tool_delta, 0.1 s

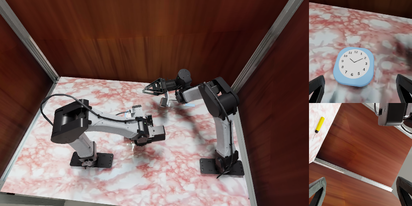R -39 646 492, -96 -6 -27, 18 -86 -47, 98. L -93 747 389, -21 56 80, 97 2 24, 97. Camera 849, 0 84 54, 100 0 0

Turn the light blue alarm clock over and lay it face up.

done
